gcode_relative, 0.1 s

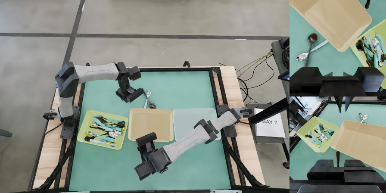R -184 33 91, 55 39 -74, 40 -90 -18, 4. L 132 142 83, -33 -12 -94, -66 74 14, 36. Camera -297 19 1019, 42 0 -91, -1 -100 -1

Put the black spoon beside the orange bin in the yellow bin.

T1 G91 G1 X0.0 Y0.0 Z0.0 A0.0 B0.0 C0.0 S0.0
T2 G91 G1 X9.4 Y-7.3 Z-2.2 A-1.7 B0.4 C-1.6 S36.1
